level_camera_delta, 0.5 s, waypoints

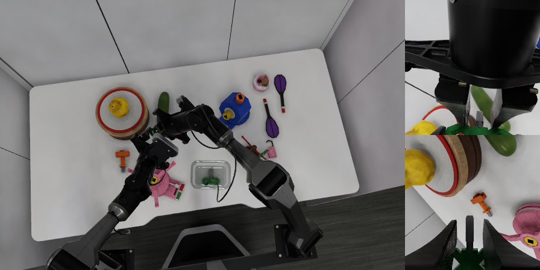R -137 1064 315, -61 79 8, 64 55 -53, 23. L -148 1047 283, 11 61 79, 64 56 -52, 63. Camera 1257, 0 96 27, 100 0 0

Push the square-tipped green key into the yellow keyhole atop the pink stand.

R524469496500500500501 L500500500500500500487
